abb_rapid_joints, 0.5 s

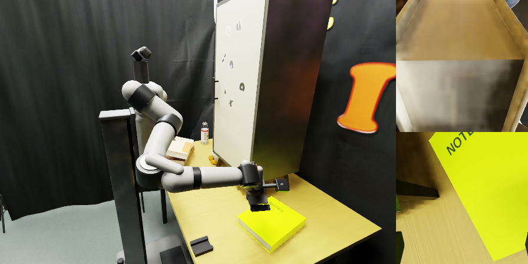R joints 42 68 48 -114 117 57 11, 349 -404 174, 56 33 -76, -30 -77 -56, 89. L joints 17 96 -41 -87 120 19 -83, 213 385 112, 72 -68 -13, 11 -8 99, 40. Camera -110 -893 672, 35 87 -34, 93 -37 0
T_ROB_R: MoveAbsJ [41.5,68.5,48.4,-113.6,117.3,56.5,11.2], vmax, fine, tool0;
T_ROB_R: g_MoveTo 89.2;
T_ROB_L: MoveAbsJ [17.3,96.2,-40.7,-87.0,119.7,18.5,-83.0], vmax, fine, tool0;
T_ROB_L: g_MoveTo 40.5;

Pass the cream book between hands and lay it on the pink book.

T_ROB_R: MoveAbsJ [42.5,68.0,43.3,-111.6,97.9,44.7,-0.5], vmax, fine, tool0;
T_ROB_R: g_MoveTo 89.7;
T_ROB_L: MoveAbsJ [18.4,86.4,-27.4,-70.4,108.9,33.1,-87.4], vmax, fine, tool0;
T_ROB_L: g_MoveTo 0.0;
